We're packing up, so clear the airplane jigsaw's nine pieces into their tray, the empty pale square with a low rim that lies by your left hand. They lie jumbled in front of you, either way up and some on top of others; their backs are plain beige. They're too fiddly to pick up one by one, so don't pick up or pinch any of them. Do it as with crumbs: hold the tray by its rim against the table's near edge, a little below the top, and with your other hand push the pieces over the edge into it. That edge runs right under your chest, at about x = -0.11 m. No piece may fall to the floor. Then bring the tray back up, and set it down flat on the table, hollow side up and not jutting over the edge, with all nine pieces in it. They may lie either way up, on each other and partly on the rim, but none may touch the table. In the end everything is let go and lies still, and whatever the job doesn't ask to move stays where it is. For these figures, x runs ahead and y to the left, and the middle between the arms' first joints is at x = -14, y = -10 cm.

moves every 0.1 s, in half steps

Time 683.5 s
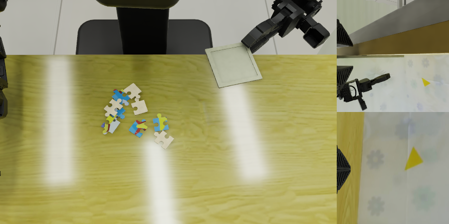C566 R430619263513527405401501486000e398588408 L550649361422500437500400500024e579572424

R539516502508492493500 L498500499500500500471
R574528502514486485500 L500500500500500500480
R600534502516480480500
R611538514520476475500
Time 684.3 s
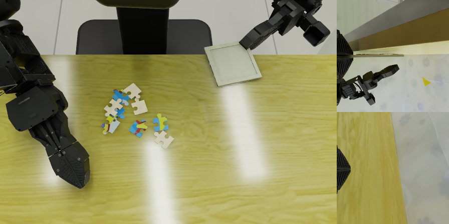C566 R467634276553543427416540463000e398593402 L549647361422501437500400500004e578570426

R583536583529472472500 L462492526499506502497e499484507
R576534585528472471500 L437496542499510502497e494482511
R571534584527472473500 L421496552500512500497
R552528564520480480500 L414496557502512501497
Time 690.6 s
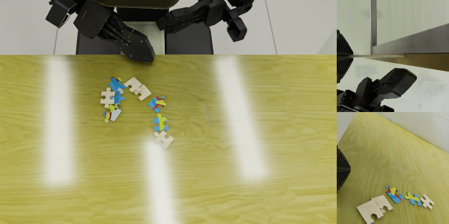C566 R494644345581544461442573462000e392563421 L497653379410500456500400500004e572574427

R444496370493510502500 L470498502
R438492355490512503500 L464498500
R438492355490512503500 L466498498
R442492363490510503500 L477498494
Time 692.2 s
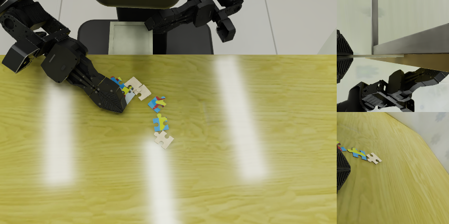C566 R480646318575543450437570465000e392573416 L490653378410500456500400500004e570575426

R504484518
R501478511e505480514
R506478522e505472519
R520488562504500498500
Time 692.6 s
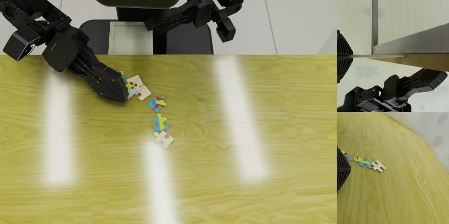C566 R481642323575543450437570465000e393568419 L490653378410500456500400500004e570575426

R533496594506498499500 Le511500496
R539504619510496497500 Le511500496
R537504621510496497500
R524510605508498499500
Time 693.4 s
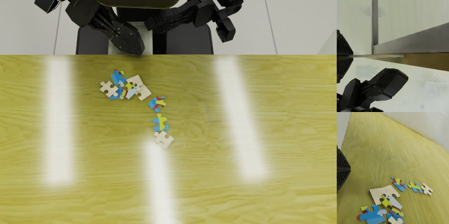C566 R488644353577545455439572468000e396553426 L490653378410500456500400500004e571576426

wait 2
R509498469497496500500 L502500504
R518498441497492500500 L502500507
R528492393493488499500 L512498507
R537492369490482500500 L523498506
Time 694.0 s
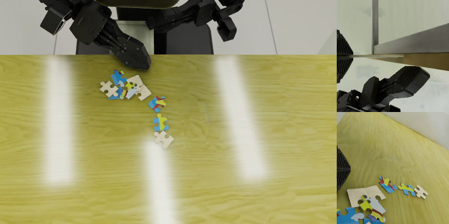C566 R494645340580545461442573463000e396566421 L491653379410500456501400500004e572575426

R539486350487482500500 L540500504
R537486349487482500500 L550500501
R538484347486482499500 L543502503
R538486347486482502500 L533502503
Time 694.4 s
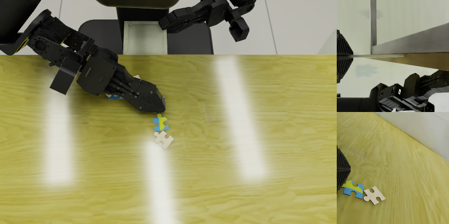C566 R502644313585543471448570452000e400594401 L500653379410500456500400500004e576574425

R535488358489484501500 L518500499
R534484366488486499500 L509500495
R523498409493490499500 L504498495
R515508448496494499500 L502498497
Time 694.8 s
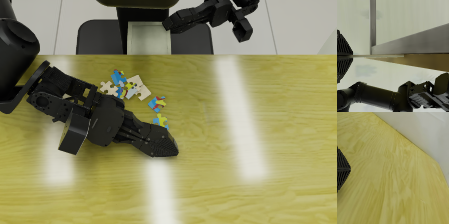C566 R508644292588542476453567443000e406608378 L501653379410500456500400500004e577574424

R507518485
R501520498
R498514509e482494501
R497506513e479492504
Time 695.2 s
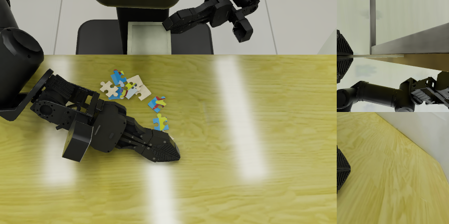C566 R508646291588541476453567443000e405608377 L502653379410500456500400500004e577574424

R494502536
R493504558502500501500
R492504585506500502500
R491504602507500501500
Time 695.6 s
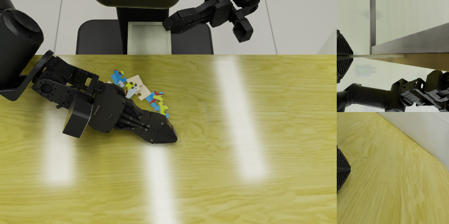C566 R507646303588542476453568444000e400604385 L502653379410500456500400500004e577574424

R492504598507500501500
R494504589507498501500
R495494549
R496486518
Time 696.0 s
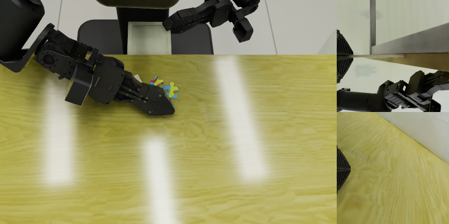C566 R506645317588542478453570446000e396597395 L502653379410500456500400500004e577574424

R497478508
R496478515
R493488551502500501500
R491498577504500501500
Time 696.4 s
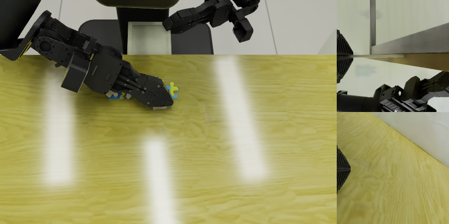C566 R505642322588543478452569446000e394592399 L502653379410500456500400500004e577574424

R490504604509498502500
R489502608507498501500
R491502612508500499500
R491504615510500500500
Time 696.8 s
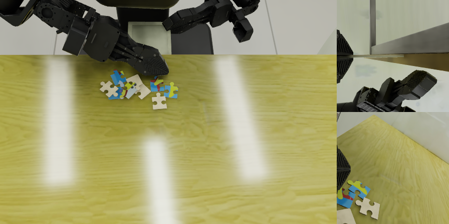C566 R503642342587544479452571448000e388578409 L502653379410500456500400500004e577574424

R495508598507498501500
R497512579
R497508543
R500504520
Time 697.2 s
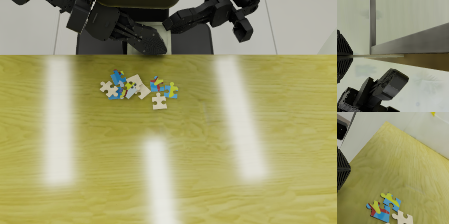C566 R502644354587544481452572450000e386569413 L502653379410500456500400500004e577574424

hold
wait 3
R480500477500506500500 L499500504
R462498455500512500500 L497500508
R434498425496520502500 L481500505
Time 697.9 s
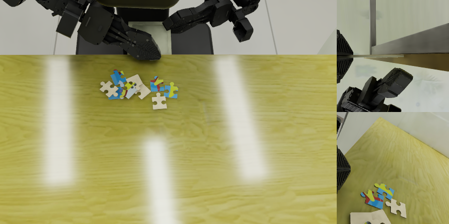C566 R497644348586544475449572453000e385568413 L501653379410500456500400500004e576574425

R420496407494526501500 L465500503
R411498400496526502500 L440498502
R411498397496528502500 L424498496
R418496403493526502500 L432496495
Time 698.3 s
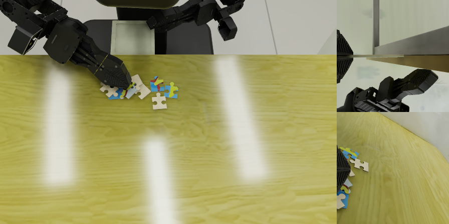C566 R480643328580543458441571461000e384566413 L490654380410500456500400499004e572575426

R424496415496522502500 L450496496
R449508445499514502500 L472498493
R472518468498508503500 L486498492
R489522489 L495500493
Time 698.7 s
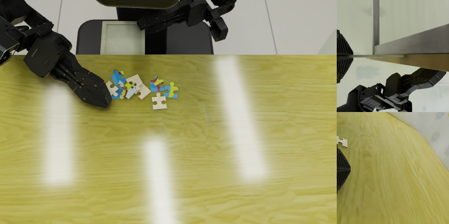C566 R471645318575544450437570466000e385567413 L485653378410500456500400500004e569576426

R497518498 L497500498
R503510505
R504502508 Le509504495
R507502526 Le512504494
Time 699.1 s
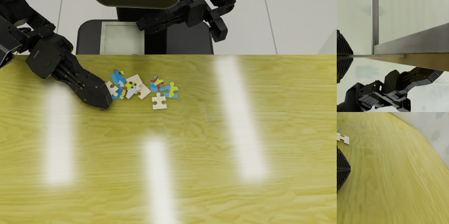C566 R471646320575543450437569465000e386567414 L485653378410500456500400500004e569577426

R511502541504500498500
R516502564507500498500
R519502576
R520502579507494498500
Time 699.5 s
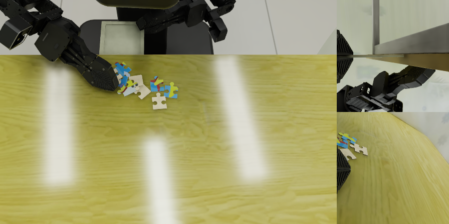C566 R475646332576544452438570466000e388561418 L485653378410500456500400500004e570577426

R517504572507488498500
R512504560503486500500
R510502556503486500500
R506502553504488501500
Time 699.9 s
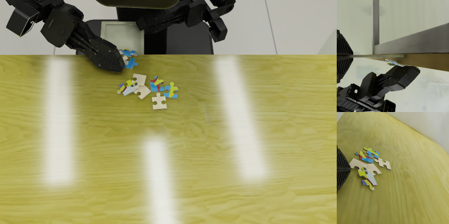C566 R477646344580544460442572462000e386556419 L485653378410500456500400500004e570577426

R505502552504492501500
R506502551
R505502549503496500500
R502492530
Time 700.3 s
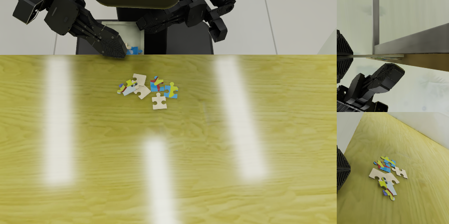C566 R478646353582545464443572461000e385552420 L485653378410500456500400500004e570577426

R500480510
R498482499
R498494499
hold
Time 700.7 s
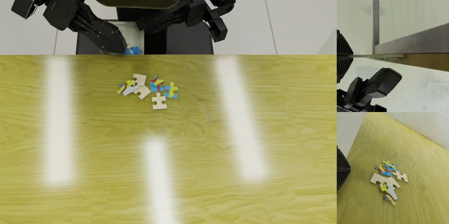C566 R478644354582545464443572461000e385550419 L485653378410500456500400500004e570577426

hold
R505498468497500500500 L500500503
R511496440497498500500 L502500507
R518492400493496499500 L515500507
R521490376490494500500 L529500505
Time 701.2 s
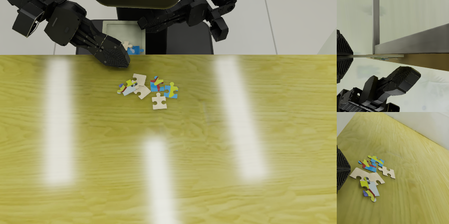C566 R481644341582545465444572460000e384559416 L486653379410499456501400500004e571577425

R521486372490492500500 L536502503
R520486381490492500500 L536500503
R513498419492496501500 L523500500
R506510454494498501500 L511500496
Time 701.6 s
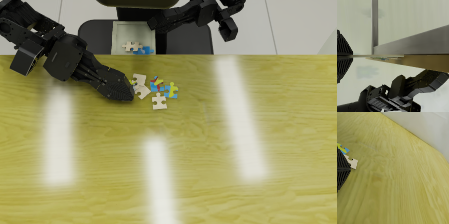C566 R484644322584544467445570454000e383575407 L492654379410500456500400500004e574576425

R503520487 L504498495
R502518497 L501498496
R502510507
R501502511
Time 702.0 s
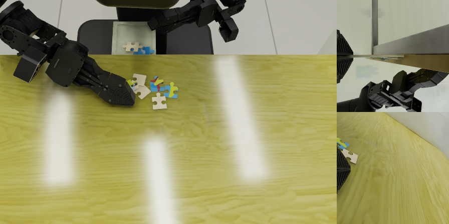C566 R484646322584543467445569453000e384577406 L492653379410500456500400500004e574576425

R503502532503502500500
R503502551
R505502575507502498500
R505504588508506499500
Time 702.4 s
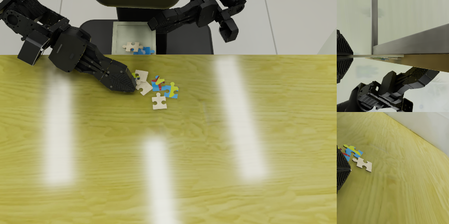C566 R485646332583544466445570455000e385570412 L492653378410500456500400500004e574576425

R507504582508514499500
R508504575507522498500
R508504565507522498500
R511504564508516499500
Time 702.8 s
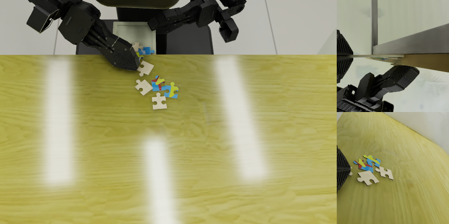C566 R486646345578544456440572464000e391559421 L492653378410500456500400500004e574576425

R511504557506508499500
R512502555
R506492535
R503482515
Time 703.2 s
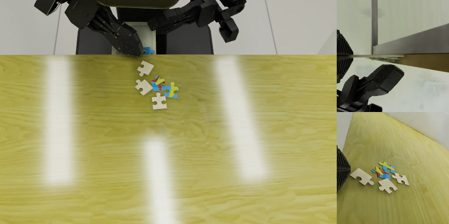C566 R488645353578545455439572467000e394553425 L492653378410500456500400500004e574576425

R500484500
R500494500
hold
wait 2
R505498468497498500500 L502500504
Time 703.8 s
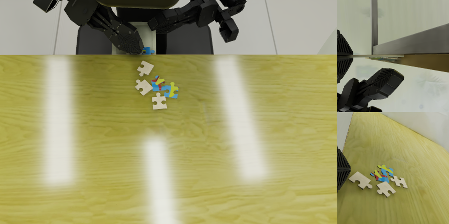C566 R488644353578545456440573467000e393554424 L492653378410500456500400500004e574576425

R510496439496496502500 L502500507
R515490397494494501500 L519500508
R520490374493490499500 L536500506
R520486368487490500500 L548504504
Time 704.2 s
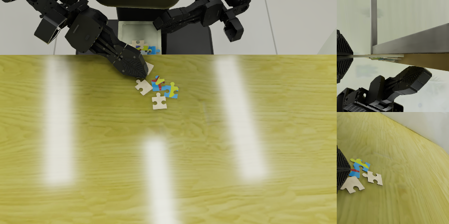C566 R491644334580545459441572463000e392567419 L497653379410499456501400500004e576575424

R518486377489490501500 L546502506
R513498416493494499500 L529502502
R505506445493498499500 L511502496
R502520484 L502500497
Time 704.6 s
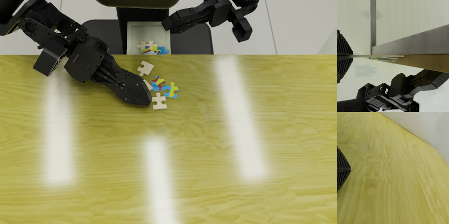C566 R493645320581543461442570457000e393581411 L501653379410500456500400500004e578574423

R502518497
R504512508
R504504511
R506502535
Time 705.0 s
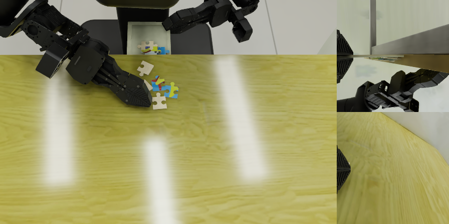C566 R494646321581543460442569457000e394581411 L501654379410500456500400500004e578574423

R506504553504500498500
R511504580508500499500
R511504593507500501500
R512504591508498499500
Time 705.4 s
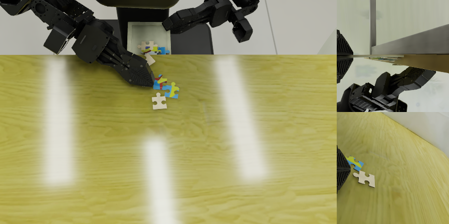C566 R495646335581544461442570459000e393572417 L501654379410500456500400500004e578574423

R510504581507498498500
R507504569506500499500
R509504566506500499500
R508504562506496499500
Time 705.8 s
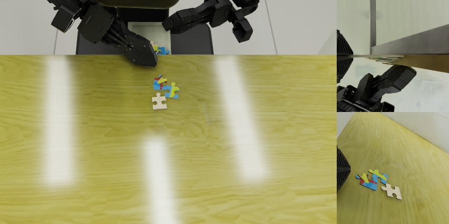C566 R497646348581544462443572460000e393564421 L501654379410500456500400500004e578574423

R508504562503494500500
R504492537
R504482518
R502484501
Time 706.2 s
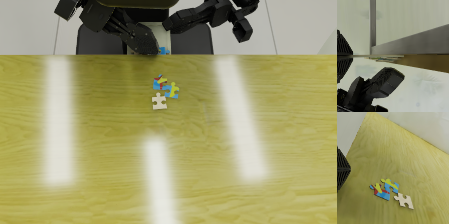C566 R497644354582544464444572459000e392560422 L501654379410500456500400500004e578574423

R500494503
hold
hold
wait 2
R507500465500496500500 L502500504
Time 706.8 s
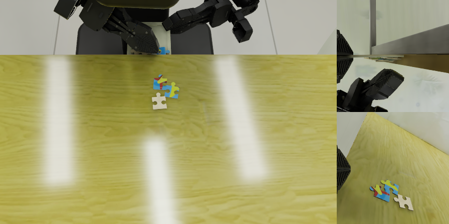C566 R498644354583545466444572460000e392562421 L501653379410500456500400500004e579574423

R516498428497494500500 L502502507
R522490375490492500500 L512502507
R529488350490490500500 L522500504
R529484337487490500500 L518502499
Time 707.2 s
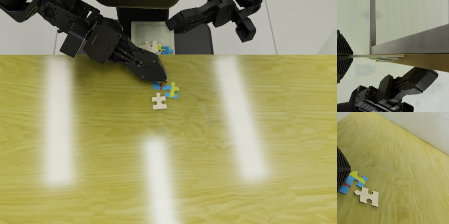C566 R503644332585545471447571455000e395580412 L504654379410499456501400500004e579574423

R528482344487492497500 L508502496
R518494390490496497500
R509510433493498499500
R506520477
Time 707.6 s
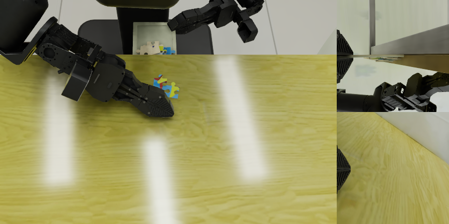C566 R506645314586543472449569449000e400596399 L505654379410500456500400500004e580574423

R504518495
R504512508
R503504512
R501502534503496500500
